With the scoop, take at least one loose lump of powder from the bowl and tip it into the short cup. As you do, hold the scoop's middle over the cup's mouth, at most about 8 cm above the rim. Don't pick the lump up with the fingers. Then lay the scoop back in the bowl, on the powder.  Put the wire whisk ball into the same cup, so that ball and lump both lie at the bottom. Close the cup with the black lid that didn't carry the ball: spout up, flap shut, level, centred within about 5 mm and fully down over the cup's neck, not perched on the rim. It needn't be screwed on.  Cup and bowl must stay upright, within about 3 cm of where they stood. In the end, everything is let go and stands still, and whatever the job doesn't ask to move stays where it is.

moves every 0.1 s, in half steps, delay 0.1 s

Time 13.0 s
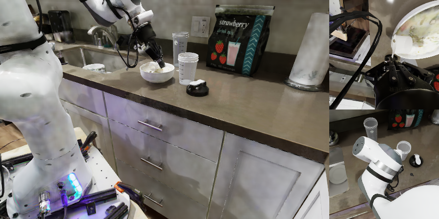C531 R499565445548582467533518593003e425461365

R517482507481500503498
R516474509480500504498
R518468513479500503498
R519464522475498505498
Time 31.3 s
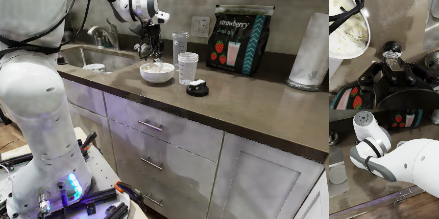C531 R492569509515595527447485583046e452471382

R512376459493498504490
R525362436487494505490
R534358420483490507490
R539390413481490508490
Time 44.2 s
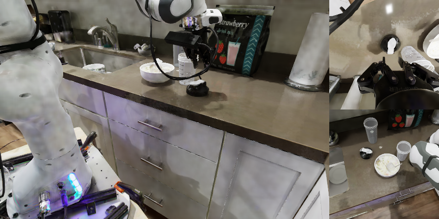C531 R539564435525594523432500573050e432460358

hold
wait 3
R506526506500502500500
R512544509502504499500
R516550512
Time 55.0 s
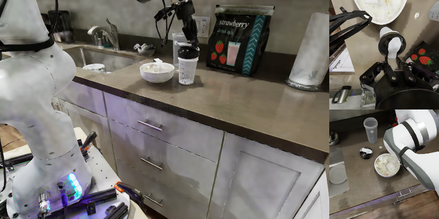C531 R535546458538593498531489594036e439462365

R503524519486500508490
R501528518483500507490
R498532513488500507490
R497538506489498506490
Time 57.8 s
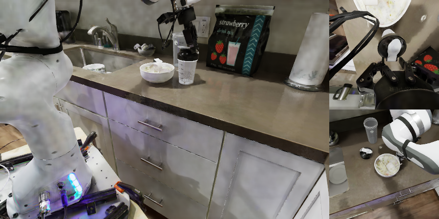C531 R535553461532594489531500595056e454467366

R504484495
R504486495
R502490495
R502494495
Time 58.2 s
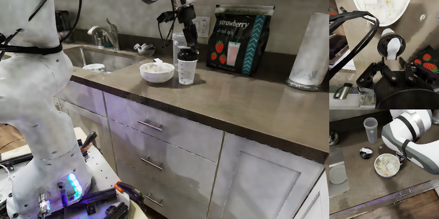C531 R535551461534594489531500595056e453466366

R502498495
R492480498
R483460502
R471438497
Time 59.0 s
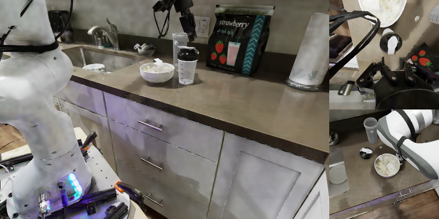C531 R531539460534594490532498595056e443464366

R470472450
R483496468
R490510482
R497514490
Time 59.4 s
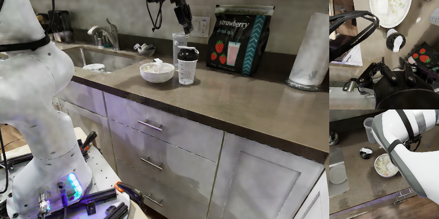C531 R526532454536593489533499595056e430462366

R501510497
R501504502
R499498507
R500498509
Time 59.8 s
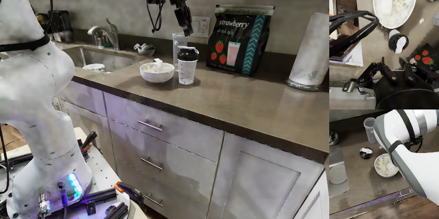C531 R526534452533594488532501595056e429461366

R500496509
R499498507
R498498505
R499498503
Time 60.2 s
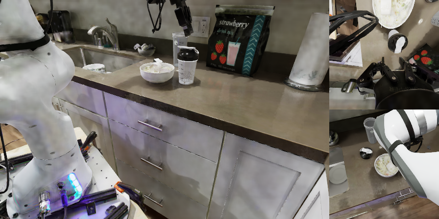C531 R526534453534593489531500595056e429461366

hold
hold
hold
hold
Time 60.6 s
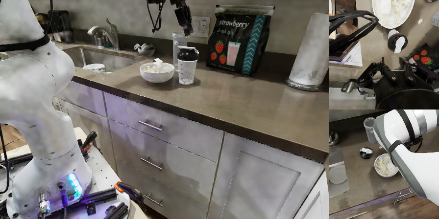C531 R526534453534593489531500595056e429461366

hold
hold
hold
hold
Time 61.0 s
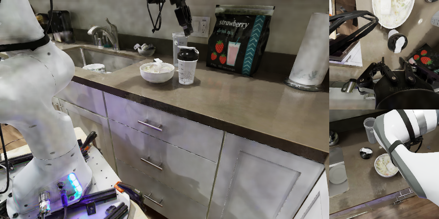C531 R526534453534593489531500595056e429461366

hold
hold
hold
hold
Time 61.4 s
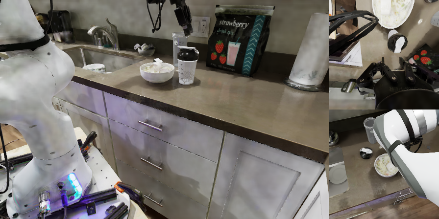C531 R526534453534593489531500595056e429461366

done
